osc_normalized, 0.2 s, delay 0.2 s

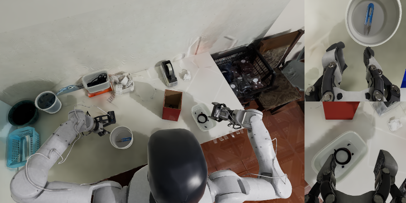R 425 -340 164, 53 61 -59, 85 -40 34, 81. L 369 304 156, 7 -37 -93, -98 -20 0, 35. Camera 42 48 1188, 42 -3 -91, -9 -100 -1

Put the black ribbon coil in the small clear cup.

[0.010, 0.018, -0.048, -0.204, 0.067, 0.138, -0.34, 0.034, 0.064, 0.050, -0.038, -0.008, 0.042, 0.40]
